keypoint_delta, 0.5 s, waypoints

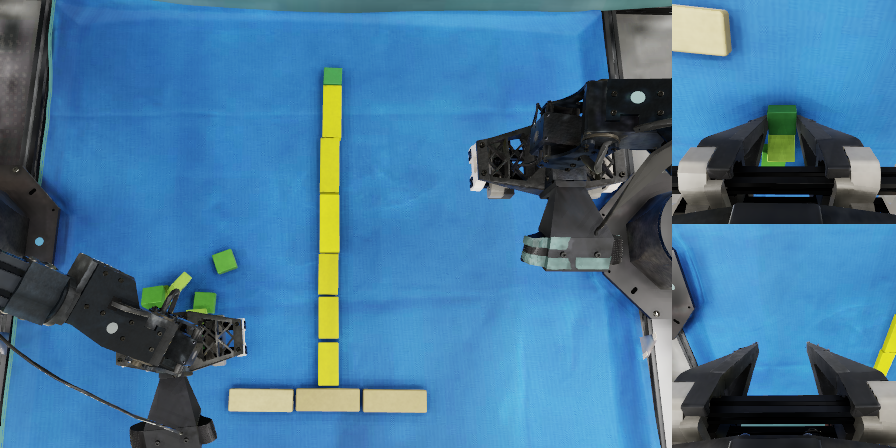R 229 636 198, 1 100 0, -100 1 1, 47. L -169 787 25, 0 100 1, -100 0 -9, 26. Camera 801, 2 97 23, 100 -2 0

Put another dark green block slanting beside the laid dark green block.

R500500500504500500495500500 L512462509513501499487501501
